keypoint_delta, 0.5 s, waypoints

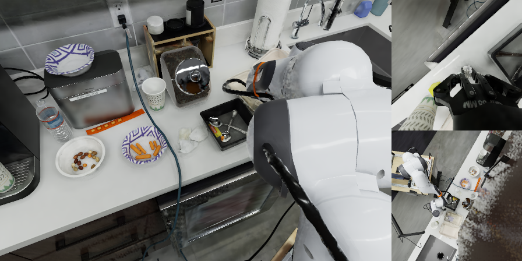R 295 743 558, 0 100 -1, -95 0 32, 26. Camera 758, 0 81 59, 100 0 0

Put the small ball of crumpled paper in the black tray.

R486460496474500508524500491
